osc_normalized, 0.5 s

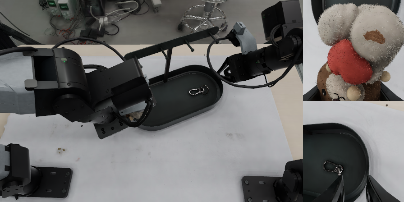R 298 -181 75, 33 47 -82, 47 -83 -29, 29. L 149 101 101, 39 -5 -92, -83 -44 -33, 52. Camera -80 -1 554, 50 3 -86, 4 -100 -1

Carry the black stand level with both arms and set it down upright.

[0.060, 0.016, -0.045, -0.091, -0.299, -0.050, 0.39, 0.000, 0.000, 0.000, 0.000, 0.000, 0.000, 0.00]
